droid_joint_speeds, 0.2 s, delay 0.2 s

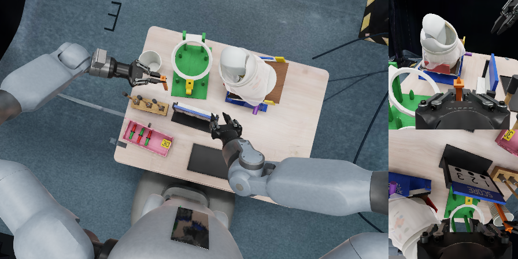R joints 53 63 -110 134 -42 -22 -42, 378 -16 263, 51 32 -80, -34 93 16, 35. L joints -15 -31 91 -71 -73 -28 56, 457 197 190, 12 -90 -42, -98 -17 9, 12. Camera 273 36 1138, 4 1 -100, 26 -97 0

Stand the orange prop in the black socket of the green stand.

[-0.05, -0.06, 0.05, 0.00, -0.06, 0.06, -0.05, 0.65, 0.18, 0.00, -0.18, 0.11, 0.09, -0.11, 0.07, 1.00]
